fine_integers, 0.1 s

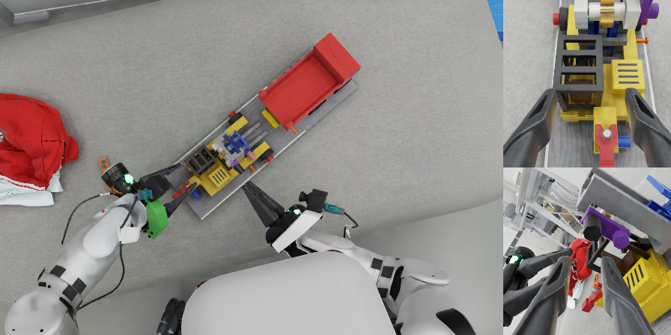R 247 -11 118, 88 47 1, 25 -44 -87, 19. L 291 101 115, 40 -78 -49, -89 -46 0, 41. Camera 204 9 1023, 9 -3 -100, -22 -97 1
24670,-1136,11832,-16354,4693,-12412,1942,29119,10108,11549,19903,-12175,11640,4059

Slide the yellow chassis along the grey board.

24648,-1124,11821,-16365,4686,-12413,2010,28389,10780,9157,19986,-12227,11548,4119
